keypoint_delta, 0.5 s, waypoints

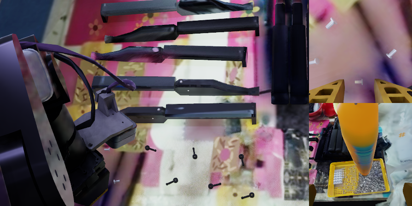R 254 402 271, 10 56 82, 99 1 -12, 93. L -229 701 369, -1 100 -1, 70 0 -72, 28. Camera 714, -15 81 57, 98 18 0

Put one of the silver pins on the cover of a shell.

L500503501492500509509500491
